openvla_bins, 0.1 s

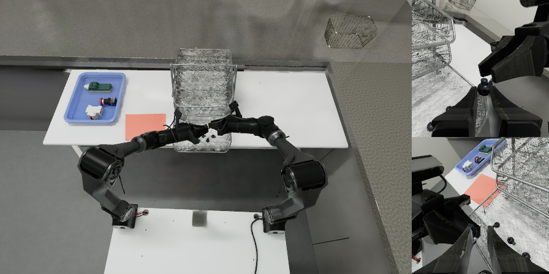R 28 -53 913, -86 -7 51, 49 -42 76, 17. L -5 -32 923, 90 -20 38, 43 45 -78, 14. Camera 978, 0 -48 -88

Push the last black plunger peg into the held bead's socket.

145 130 132 131 150 127 41 122 129 132 137 103 132 0
